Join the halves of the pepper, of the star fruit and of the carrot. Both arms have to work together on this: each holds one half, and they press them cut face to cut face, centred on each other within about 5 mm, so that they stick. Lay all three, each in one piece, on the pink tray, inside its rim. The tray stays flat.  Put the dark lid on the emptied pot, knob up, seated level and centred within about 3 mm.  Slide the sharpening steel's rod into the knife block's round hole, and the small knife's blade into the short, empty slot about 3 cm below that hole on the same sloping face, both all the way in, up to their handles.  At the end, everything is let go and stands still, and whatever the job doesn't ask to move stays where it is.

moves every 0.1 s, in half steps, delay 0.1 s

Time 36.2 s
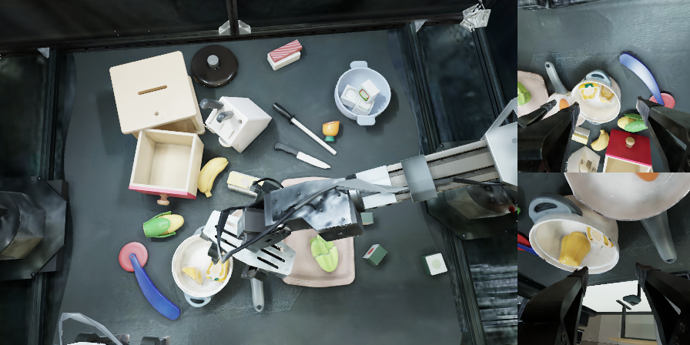C576 R486659244466587464587514452047 L463636218527596502404527499060

R458488502477514506500
R460484500479514506500
R460484502479514508500
R465486505483512508500
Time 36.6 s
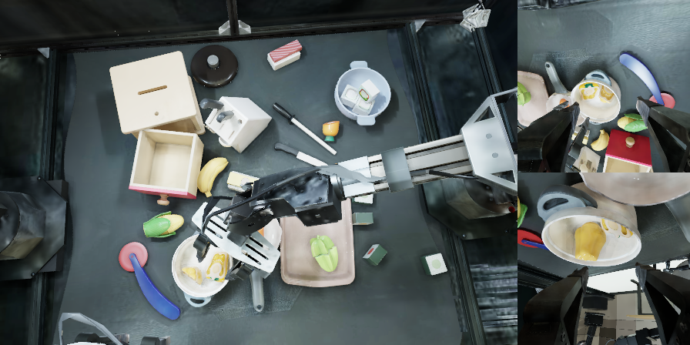C576 R481659244462582457582509444047 L463636218527596502404527499060

R475488506489508505500
R480490500493506505500
R482494496496504504500
R482498496496502504500
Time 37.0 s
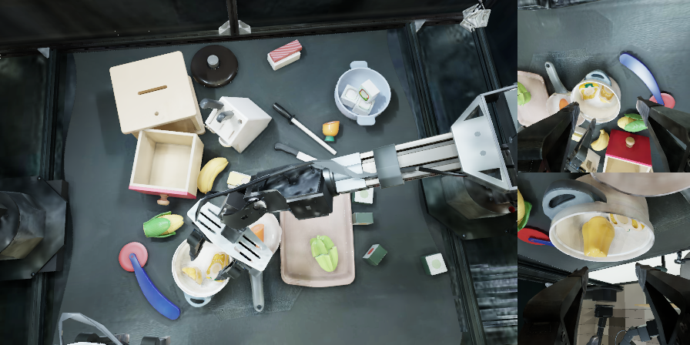C576 R478659244459579454580507440047 L463636218527596502404527499060

R482498494495502506500
R482498494497502506500
R484494496
R490492499
